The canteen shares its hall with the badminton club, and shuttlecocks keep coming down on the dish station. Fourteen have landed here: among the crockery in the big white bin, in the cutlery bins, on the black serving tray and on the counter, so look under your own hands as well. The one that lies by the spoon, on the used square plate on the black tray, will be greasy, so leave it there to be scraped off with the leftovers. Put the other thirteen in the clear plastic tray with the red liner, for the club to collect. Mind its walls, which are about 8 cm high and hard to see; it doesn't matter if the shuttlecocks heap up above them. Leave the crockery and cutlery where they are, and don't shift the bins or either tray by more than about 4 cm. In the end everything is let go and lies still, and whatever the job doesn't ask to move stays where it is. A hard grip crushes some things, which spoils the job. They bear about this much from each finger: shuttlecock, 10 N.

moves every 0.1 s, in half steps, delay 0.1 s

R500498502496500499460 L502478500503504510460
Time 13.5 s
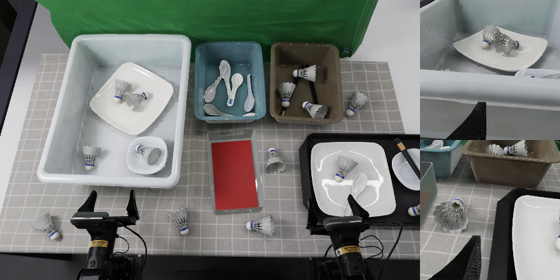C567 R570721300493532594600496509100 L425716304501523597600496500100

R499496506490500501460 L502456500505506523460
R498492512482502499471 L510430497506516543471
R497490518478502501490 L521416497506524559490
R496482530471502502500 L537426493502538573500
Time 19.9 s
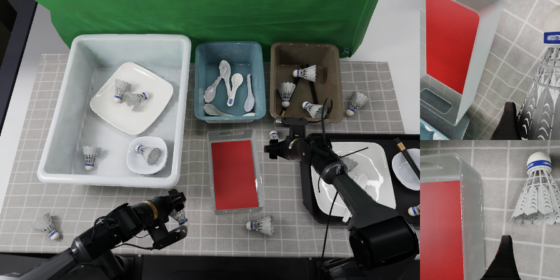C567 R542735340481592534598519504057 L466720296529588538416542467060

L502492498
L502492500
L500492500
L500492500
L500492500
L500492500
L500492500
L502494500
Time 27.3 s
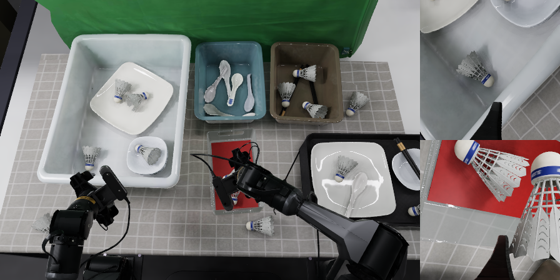C567 R512721316499593536449469580062 L416710302485586549563547438078

R482546469496456469500 L415534470498400469500
R484544471496462471500 L415536470496400471500
R488546474493472477500 L415538472492402469500
R491548477493480479500 L413540471490402468500
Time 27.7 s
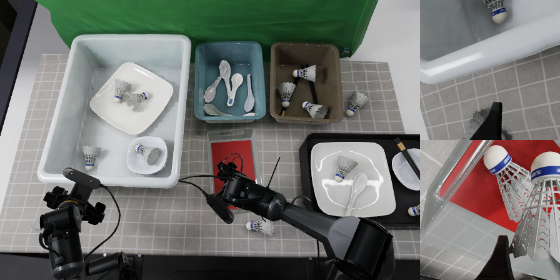C567 R509728312505594535428480566062 L401716296473590534592534481078

R495542481494488485500 L411540471490404468500
R496534483494494487500 L409536473492404469500
R500522488495496491500 L407534474494412471500
R501514492497498493500 L408534477496416473500
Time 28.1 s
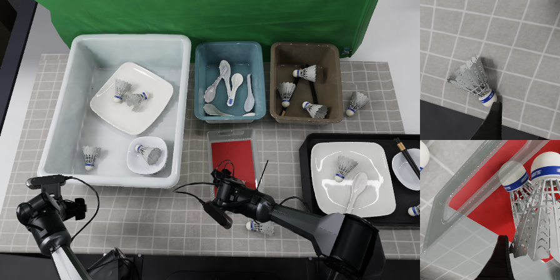C567 R508733310510594532424486563062 L386723290478597511594518530078

R501508492 L414534480497428475500
R501506492 L420536480499434478500
R501506494500500498516 L431536486499448480500
R501506494500500498516 L441538489499456482500
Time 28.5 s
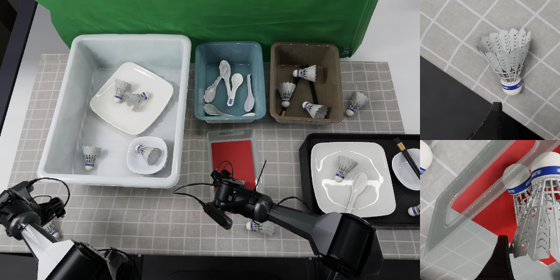C567 R508733310511594532423487563068 L374731285492600499579507562078

R501506494500500500509 L456534496500470486500
R501506494 L468528499499480490500
R501506492 L477514505503488496500
R501506492 L483504506504492501500
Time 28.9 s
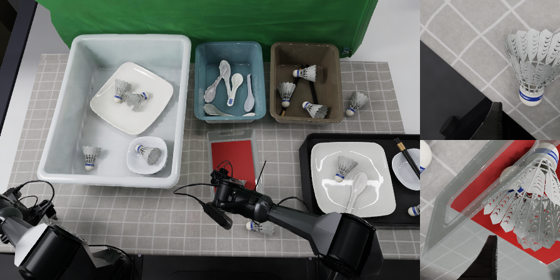C567 R508733310511594532423487563076 L369737283501600495572503570078

R501506492 L487498508506494503500
R501506492 L487496508506494503500
R501506494 L489496508506494503500
R499504494 L489496508506494503500
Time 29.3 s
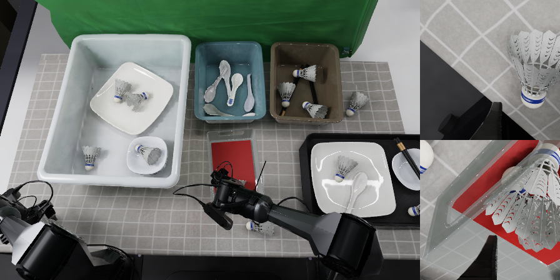C567 R508734310511594532423488563076 L369737283501600495571503570078

L489496508506494503500
L489496508506494503500
L487496508506494503500
L491498505504496503500
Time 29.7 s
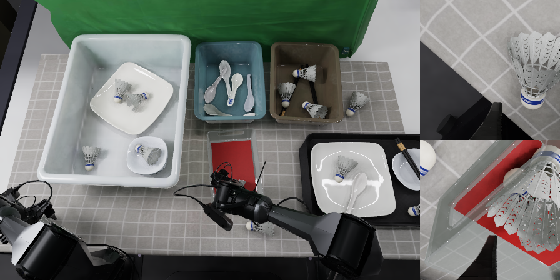C567 R508734310511594532423488563076 L368737284501600496570502571078

L493500503
L493500503
L493500503
L493500503
L495500503
L493500503
L495498503
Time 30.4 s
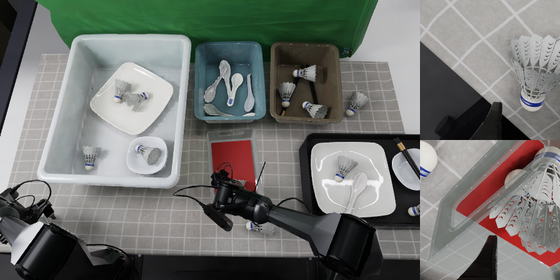C567 R508734309511594532423488563076 L368737284501600497570502571078

L496498501
L496498501
L496500501
L496500501
L496498501
L495500503
L497500504
L497500504
R503484496499500504500 L486508512
R505470491501500510500 L475518523500500502500
R517458478494508525500 L465530531497498504500
R529456468487516536500 L463538535495498505500
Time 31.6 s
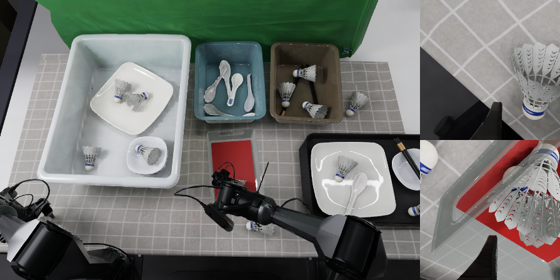C567 R509730308507594533425483563076 L365739286501600496569502573078

R543464456479526548500 L472544524494498501500
R553474451474534553500 L482546512493500495500
R558488448474542557500 L492538503493502493500
R558496448474546557500 L496530501493502493500
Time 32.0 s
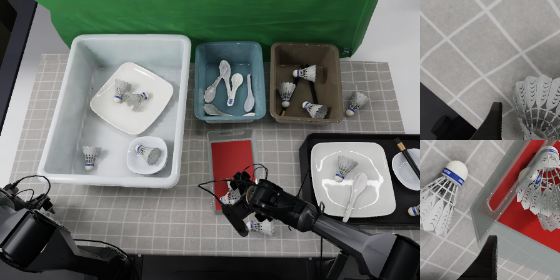C567 R519725300485596521444474579076 L362747289505600493567502574078

R551506453476548553500 L496516501
R546512458481548548500 L496508501
R539518465486546542500
R535520471489544537500
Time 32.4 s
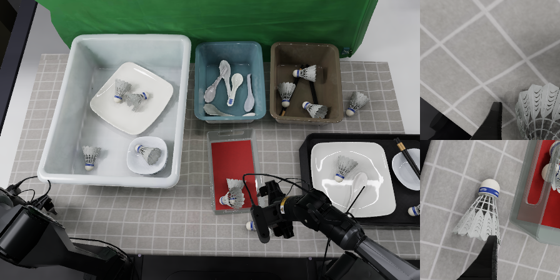C567 R529727292465592517477473594076 L362749289507599491567501574078

R529522478491540531500 L498500502499504504481
R525524481492536527500 L498500502499504504481
R518528486491530519500 L498500502500502502490
R514530490490524513500
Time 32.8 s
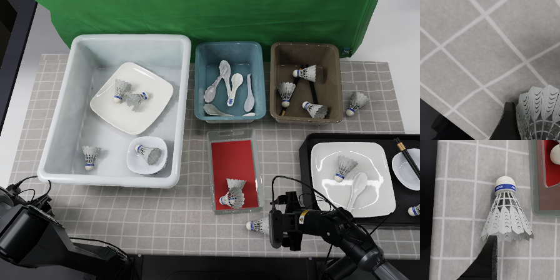C567 R534731288456588520498477597076 L362749289506599491568502574060

R509524495489516505500 L498478500503502508500
R504520499490508501500 L498456502508502515500
R502510502494504501500 L497416504516502529500
R499506504 L499390504521502537500
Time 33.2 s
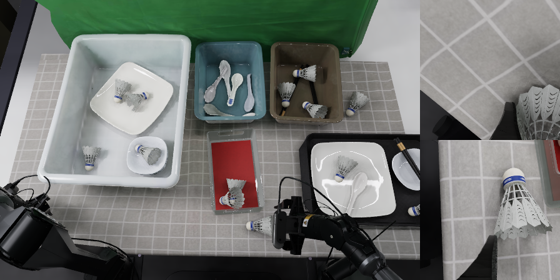C567 R536735286456587519507482598076 L361743290499600495568504574060

R497504504 L507374507524506544500
R498502502 L515370510526508546500
R497502504 L533396513521512537500
R497502504 L544424514516514529500
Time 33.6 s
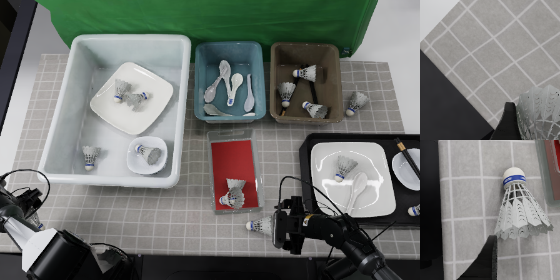C567 R536735286455587519507482598076 L362724291477597509568510573060

L533462507508510515500
L518486501503506507500
L508498497
L507500497
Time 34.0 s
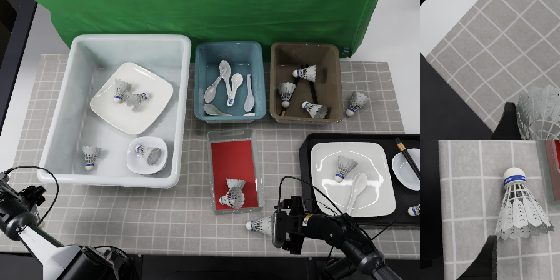C567 R536736286455588519507483598076 L366717293469594515570512570060

L507500497
L505498497
L505498497
L505498497
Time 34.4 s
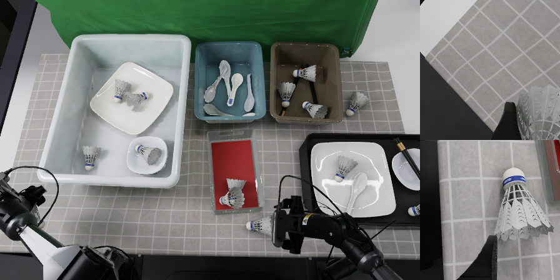C567 R536736286455587519508483598076 L366717293469594515570512570060

L505498497
L505500497
L504500499
L504500499
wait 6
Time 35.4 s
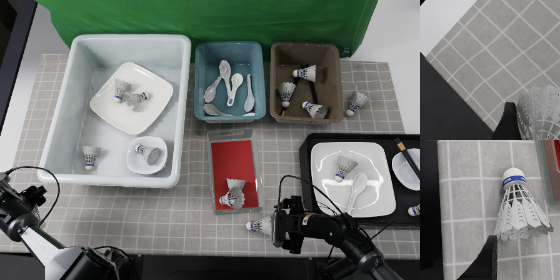C567 R536736286455587519508483598076 L367717293469594515571512570060

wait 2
R496514499498498498500 L520492505503506505500
R492528499497498493500 L541484512507512507500
R488542498495496491500 L574468523514526514500
R489552494492496489500 L597456530520534519500
R495554495486496486500 L622446538527548520500
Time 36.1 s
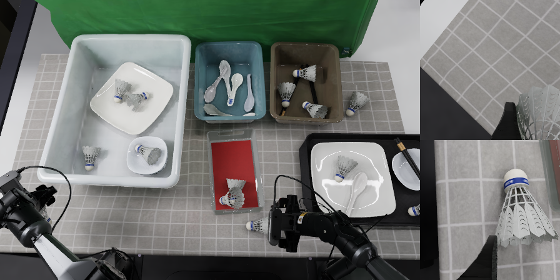C567 R534741287458589516506485599076 L377712296464590526579514560060

R497548493482496485500 L635440542531558521500
R499538494484496488500 L646438541534566515500
R497526495487496490500 L652438542535570507500
R496514497493498495500 L652438542531572498500
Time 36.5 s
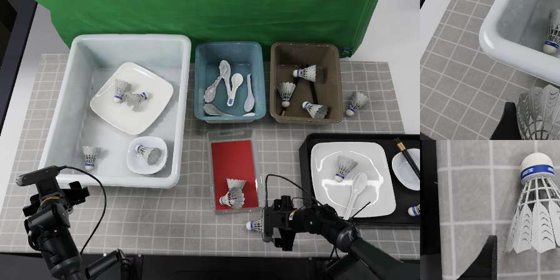C567 R534748287465594506504495600076 L402701303470577556594516529060

R496506497 L654436540525574494500
R498502498 L654434542516572488500
R498502498 L654430540512570488500
R499502496500498500481 L656450543498564488500
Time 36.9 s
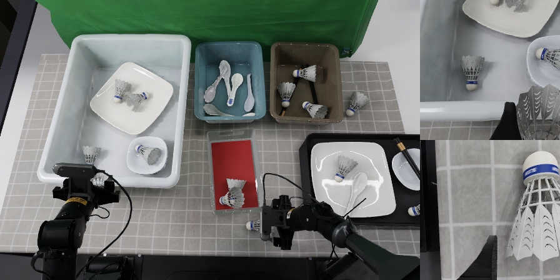C567 R534749287466594505504496600076 L425692308498571570599512490060

R499502496500498500481 L659472545487560490500
R499502496500498500491 L659500545477552495500
R499502494 L661518543472546498500
R499482494508490501500 L664528542470538500500
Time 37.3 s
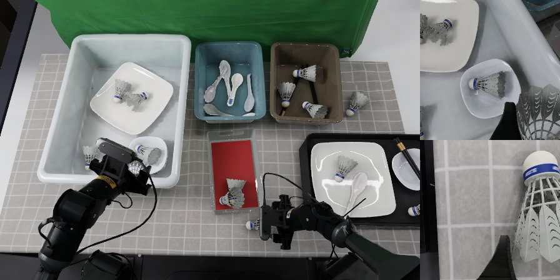C567 R533749287466594505504496600060 L454689316526577558588506452060

R499460496516484504500 L666532542472532500500
R501426496530466502500 L666532542476526501500
R503400492539448496500 L666532540480522501500
R507388491543436484500 L666532540484518500500
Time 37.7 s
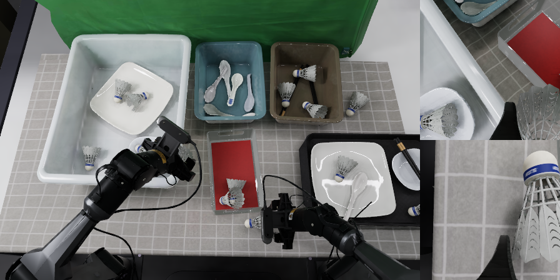C567 R532738288461591515490480597060 L482696324533586540577501436060

R512386490544432476500 L666534540486514498500
R513402492538444477500 L639566534483508504500
R515418492533458481500 L611596528478502509500
R513452494520474487500 L558620516473496516500
